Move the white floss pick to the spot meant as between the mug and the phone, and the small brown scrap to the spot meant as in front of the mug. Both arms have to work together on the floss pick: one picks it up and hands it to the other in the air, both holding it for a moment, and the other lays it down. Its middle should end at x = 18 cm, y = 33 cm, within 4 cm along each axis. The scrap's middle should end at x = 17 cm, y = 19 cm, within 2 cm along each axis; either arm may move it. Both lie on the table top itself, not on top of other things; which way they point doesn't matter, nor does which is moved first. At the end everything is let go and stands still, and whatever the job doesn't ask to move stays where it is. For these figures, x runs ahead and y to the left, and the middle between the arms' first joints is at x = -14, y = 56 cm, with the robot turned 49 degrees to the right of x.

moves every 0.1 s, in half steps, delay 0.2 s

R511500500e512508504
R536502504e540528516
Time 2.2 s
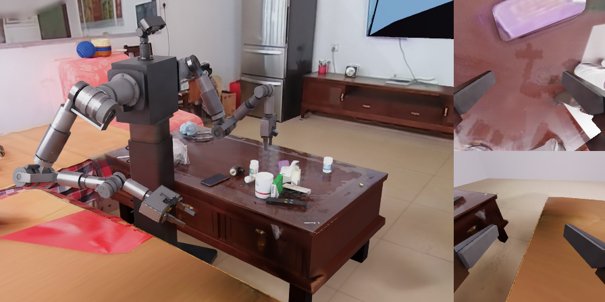C520 R470688602587538470466503406080e324662643 L557686792501600499464499407080e504662819

R574496510e584552527
R611482520e625568536
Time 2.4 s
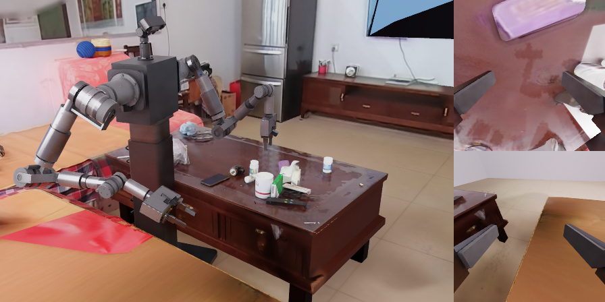C520 R471688602587539470466502406080e327663643 L557686792501600499464499407080e504662819

R641464532501496496500e657568541
R657444546502490493500e675556544
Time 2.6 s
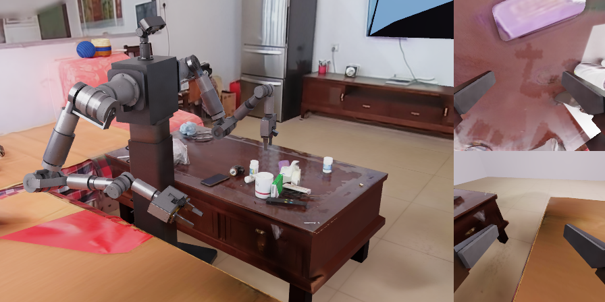C520 R480688603587540470466502406080e337669646 L557686792501600499464499407080e504662819

R654430557504488492500e676538541
R639420563502488493500e661520534
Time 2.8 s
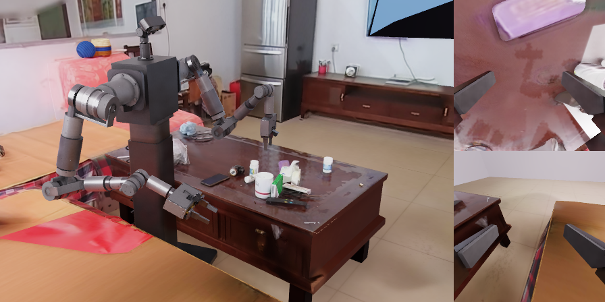C520 R495685607588539472469502405080e353675650 L557686792501600499464499407080e504662819

R609424556501488496500e629506528
R567446538501492496500e581500518
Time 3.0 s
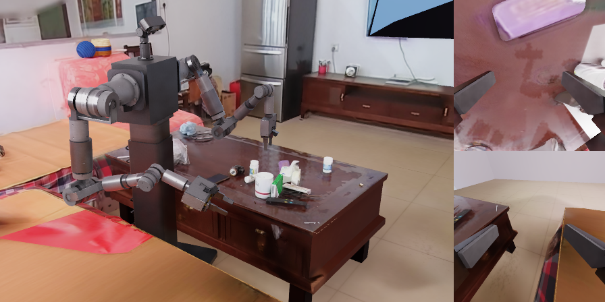C520 R513677614590537478475503403080e373679654 L557686792501600499464499407080e504662819

R527476516e531498508
R503496503
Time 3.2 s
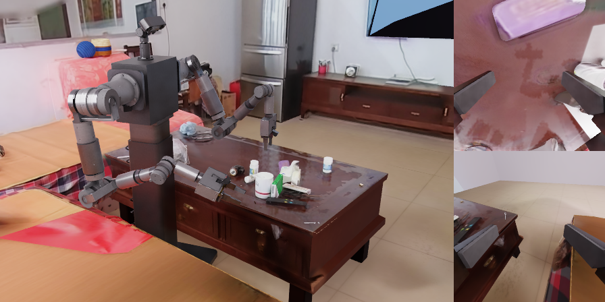C520 R520671618591536480478503403080e381679656 L557686792501600499464499407080e504662819

R496502499
R496502499
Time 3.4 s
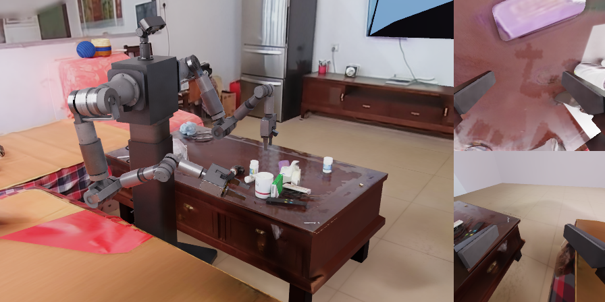C520 R523669619592535481478504402080e385679656 L557686792501600499464499407080e504662819

R496504499
R496504499
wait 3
R504506501e505500502
R519514506501498504500e518500498
R538526512505496507500e537500491
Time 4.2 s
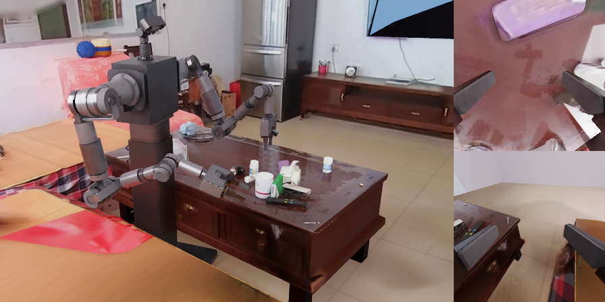C520 R523670619592535481478504402080e385679656 L557686792501600499464499407080e504662819

R559534517505494509500e556498484
R576544522506490511500e571496479
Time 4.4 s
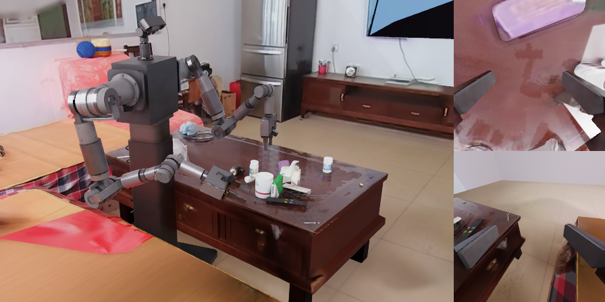C520 R524673620591538482479504402080e386679656 L557686792501600499464499407080e504662819

R589546528507488513500e584492474
R599548533507488514500e594486471
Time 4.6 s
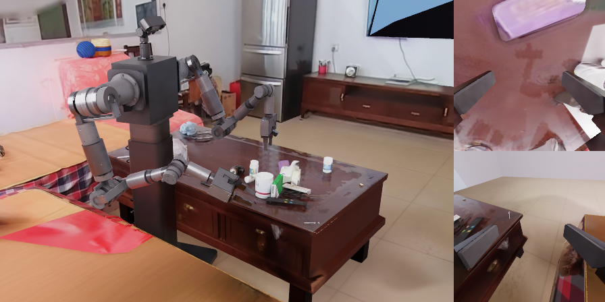C520 R531678622590542485481505402080e392679654 L557686792501600499464499407080e504662819

R605546539505486515500e604478469
R603544539502486518500e608470470
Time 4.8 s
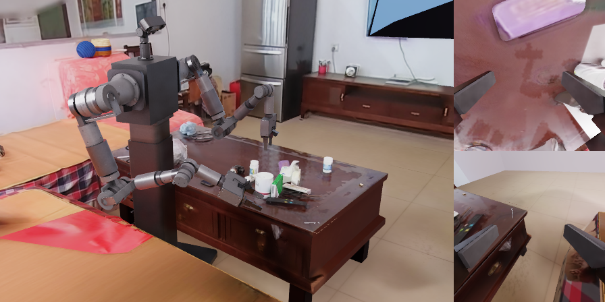C520 R540684625588547490485507401080e401678652 L557686792501600499464499407080e504662819

R601538540501486521500e612460468
R596530538501484521500e613452466
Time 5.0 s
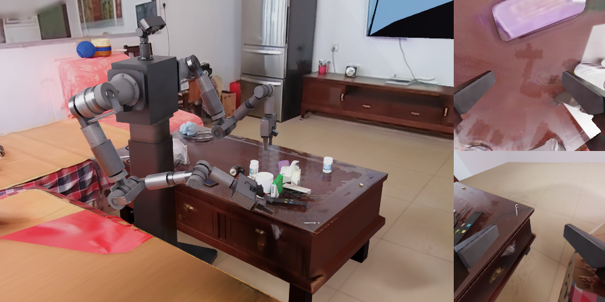C520 R550690629585553496490508401080e411676649 L557686792501600499464499407080e504662819

R589524534499484522500e607444468
R578518527495488521500e602438470
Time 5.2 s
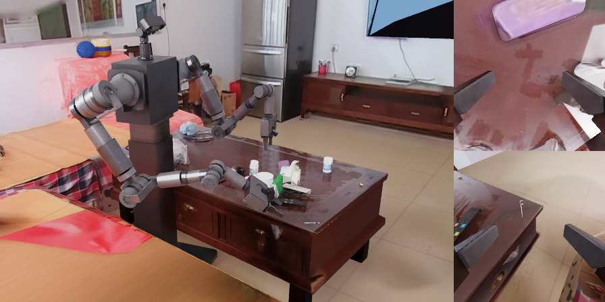C520 R562696634579562501495508400080e425670645 L557686792501600499464499407080e504662819

R567510521495488521500e594434473
R555506512495490521500e587430475
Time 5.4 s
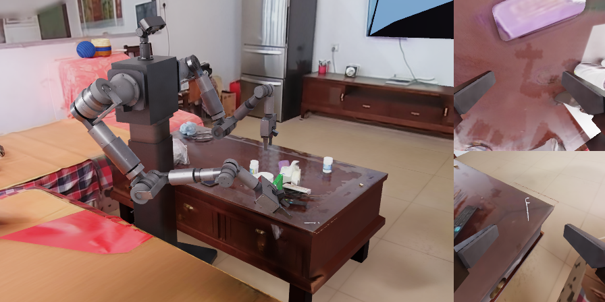C520 R568698637574567504499508400080e433666642 L557686792501600499464499407080e504662819

R546500503494492519500e577430479
R536496500491492516500e565434481
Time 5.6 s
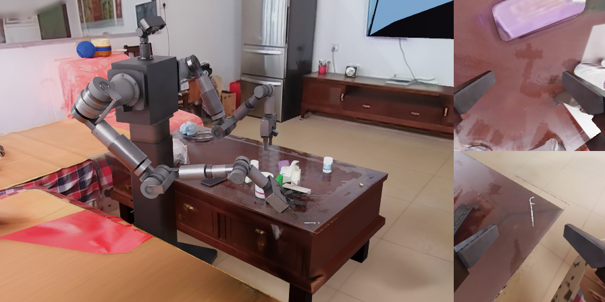C520 R573701639568573506502506400080e442659640 L557686792501600499464499407080e504662819

R526494495492496513500e554442485
R518492491494498513500e543450489
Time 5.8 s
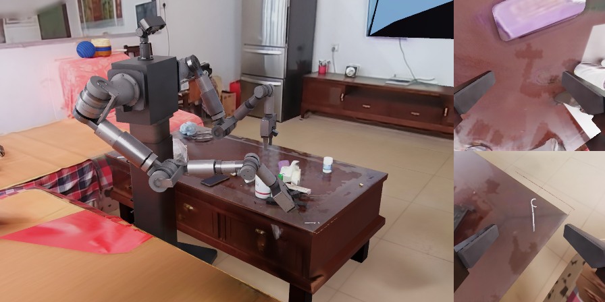C520 R578702639562578506505503400080e451651637 L557686792501600499464499407080e504662819

R513492493497498510500e531460493
R509492495e518476496
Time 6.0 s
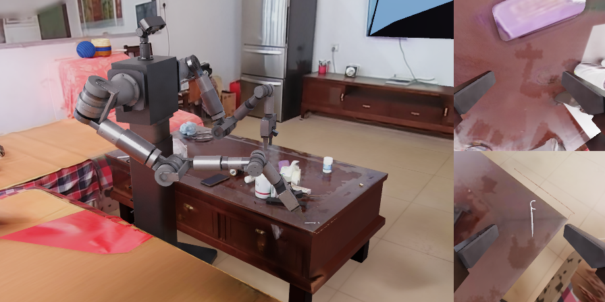C520 R579702638559581505506501400080e454647636 L557686792501600499464499407080e504662819

R504496499e506492498
hold
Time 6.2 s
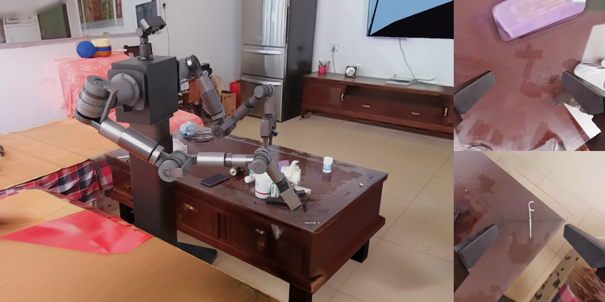C520 R580701638556583504506501400080e457643635 L557686792501600499464499407080e504662819

hold
hold
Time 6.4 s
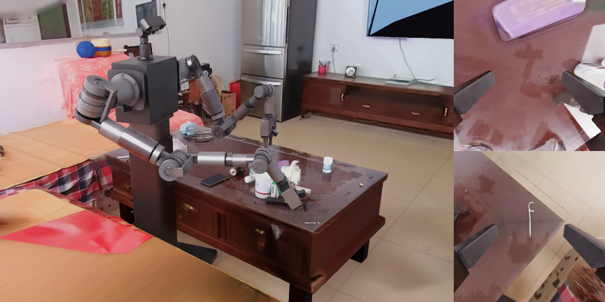C520 R580701638556583504507501400080e457643635 L557686792501600499464499407080e504662819

hold
R504514501499498498500e500500500
R510542503498496494500e498504501
R508548504e496506501
R501528502e498502501
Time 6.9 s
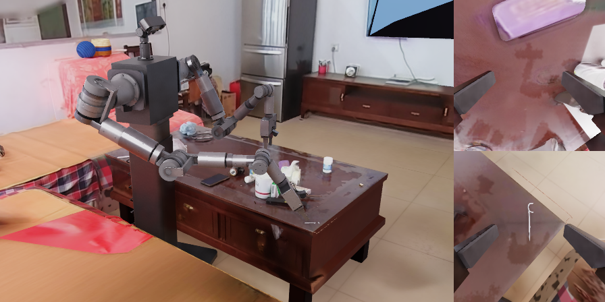C520 R582702638558582504508500400080e458643635 L557686792501600499464499407080e504662819

R500508500
R500500500
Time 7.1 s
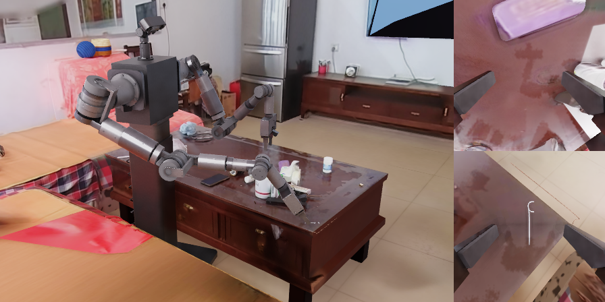C520 R582707638558581504508499400080e457643635 L557686792501600499464499407080e504662819

hold
hold
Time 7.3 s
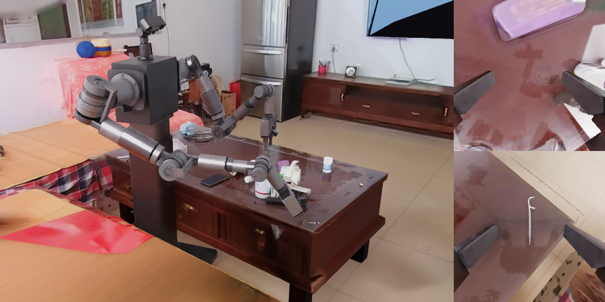C520 R582708638558581504508500400080e457643635 L557686792501600499464499407080e504662819

R500502500501500497460
R501506502501500497460
R501506502502500499466
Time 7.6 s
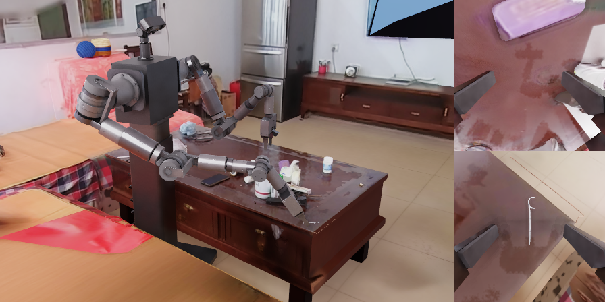C520 R583707638559581505508500400062e457643635 L557686792501600499464499407080e504662819

R499506503502500499483
R501504502499500498492
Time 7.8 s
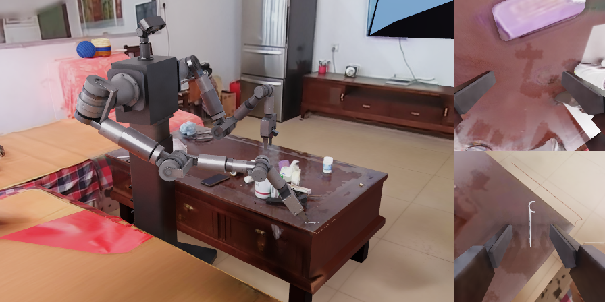C520 R583707638559580505508500400040e457643635 L557686792501600499464499407080e504662819

hold
R500504500
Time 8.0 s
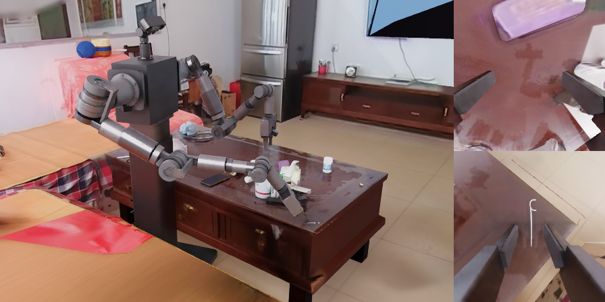C520 R583708638559580505508500400030e457643635 L557686792501600499464499407080e504662819

hold
R500504500
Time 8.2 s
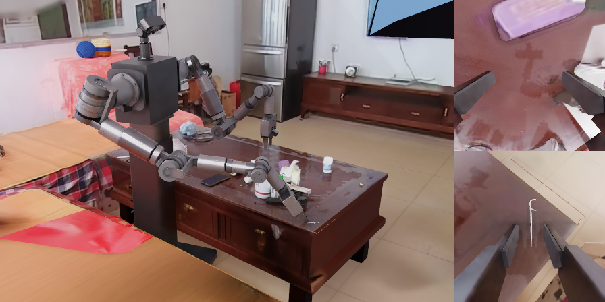C520 R583708638560580505508500400029e457643636 L557686792501600499464499407080e504662819

R500504500
R500504500
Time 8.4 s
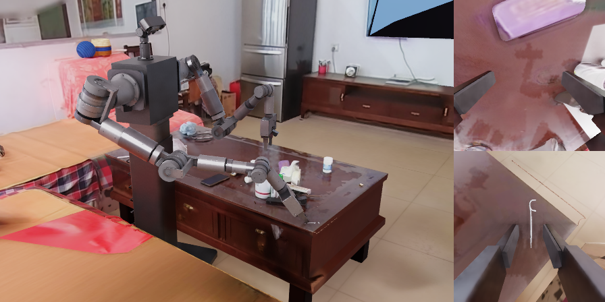C520 R583708638560580505508500400029e457643636 L557686792501600499464499407080e504662819

R501502502
R501504502
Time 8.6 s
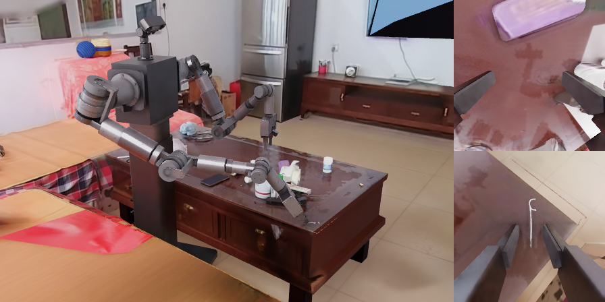C520 R583709638560580505508500400029e457643636 L557686792501600499464499407080e504662819

R500504500
R500504500
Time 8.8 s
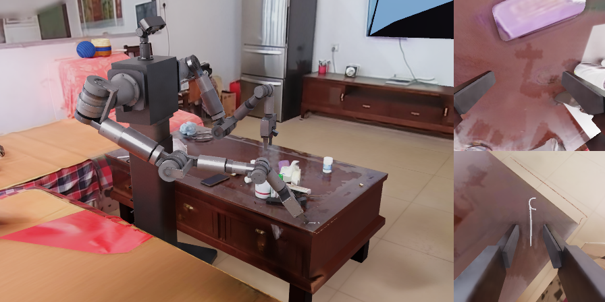C520 R583709638560580505508500400029e457643636 L557686792501600499464499407080e504662819

R500504500
hold
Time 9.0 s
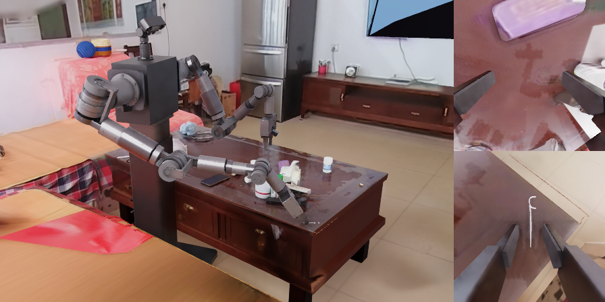C520 R583710638560580505508500400029e457643636 L557686792501600499464499407080e504662819

R500504500
R500504500
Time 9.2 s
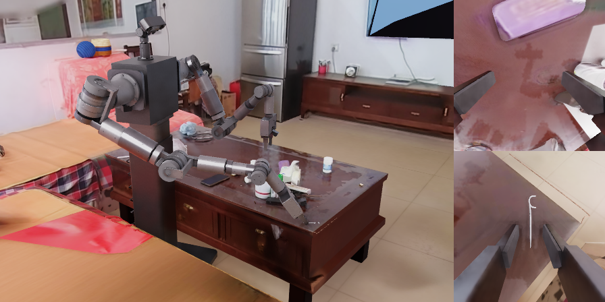C520 R583710638560580505508500400029e457643636 L557686792501600499464499407080e504662819

R500500500
R500500500
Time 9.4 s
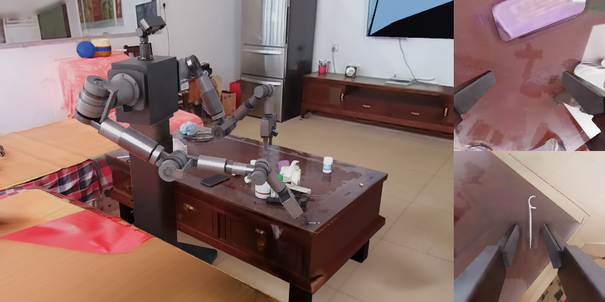C520 R583710638560580505508500400029e457643635 L557686792501600499464499407080e504662819

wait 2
R500500500500500500471
R500500500500500500471
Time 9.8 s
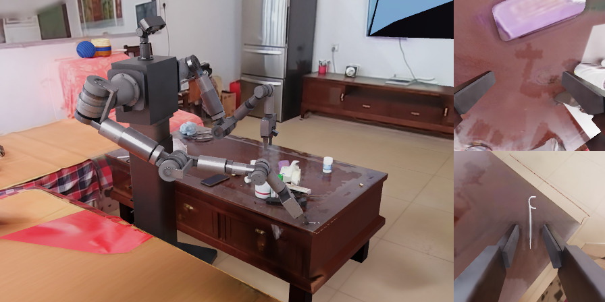C520 R583710638560580505508499400029e457643635 L557686792501600499464499407080e504662819

R500500500500500500490
hold
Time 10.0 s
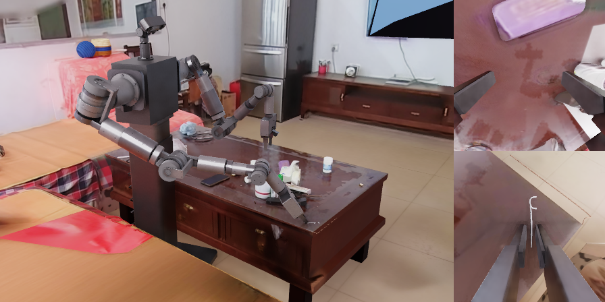C520 R583710638560580505508500400005e457643635 L557686792501600499464499407080e504662819

hold
hold
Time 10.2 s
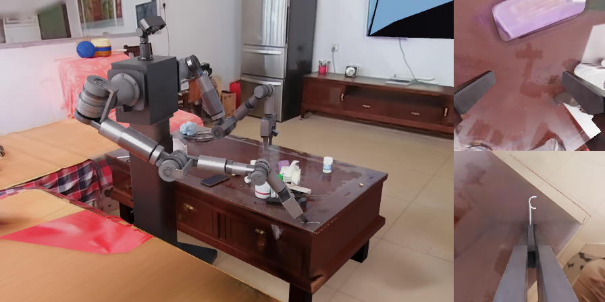C520 R583710638560580505508500400000e457643636 L557686792501600499464499407080e504662819

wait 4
R500486500
R500474500
R475446520
R448426538
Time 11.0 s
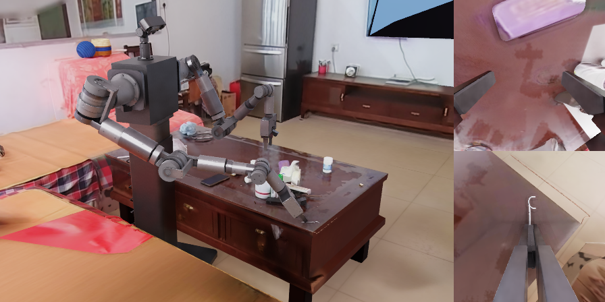C520 R583709639560580505509500400000e457644636 L557686792501600499464499407080e504662819

R436424546
R437424550
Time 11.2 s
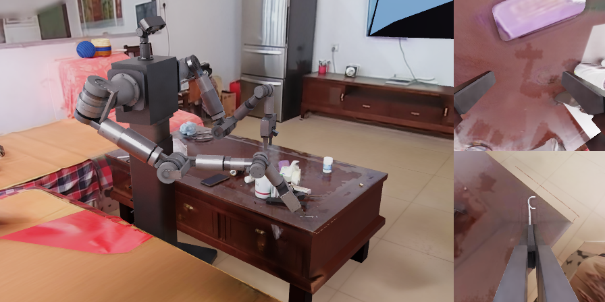C520 R579702640559580505508500400000e454647637 L557686792501600499464499407080e504662819

R437422550
R437420550
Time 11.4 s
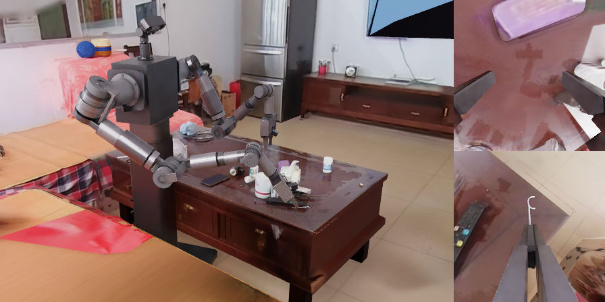C520 R573694645559580505508500400000e450652639 L557686792501600499464499407080e504662819

R466454529e490510497
R493486511e499504485
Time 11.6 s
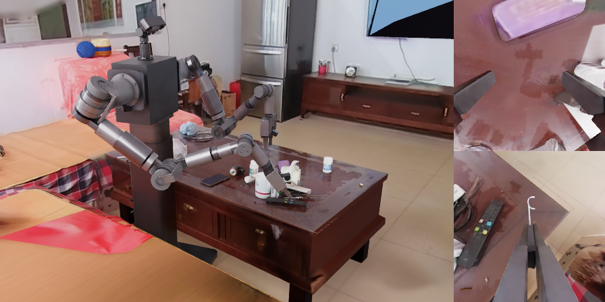C520 R566686650559580505508500400000e447655642 L557686792501600499464499407080e504662819

R500500494
hold
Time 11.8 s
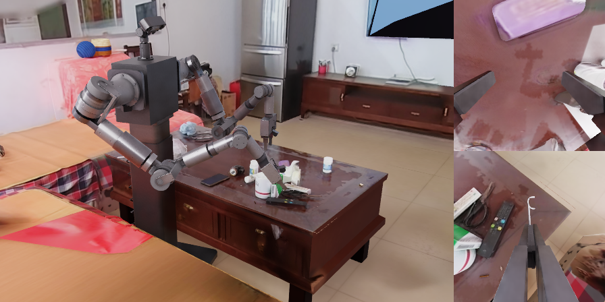C520 R563682654560580506509501400000e446656642 L557686792501600499464499407080e504662819

hold
hold
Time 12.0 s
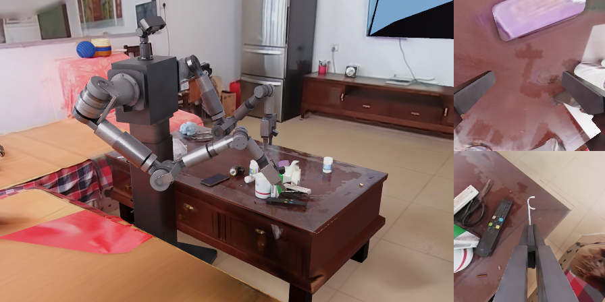C520 R563683653559580505509500400000e446656641 L557686792501600499464499407080e504662819

hold
R494498508e496504501
R474494528500494500500e487512505
R450488556500488500500e473524508
R423486583500484500500e462534512
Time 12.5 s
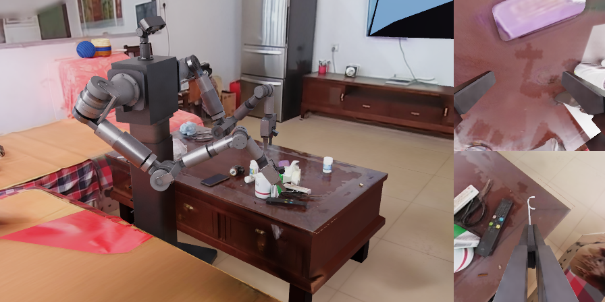C520 R562682655560580505509500400000e445657642 L557686792501600499464499407080e504662819

R398484602499480498500e452540513
R373484615500474500500e443542514
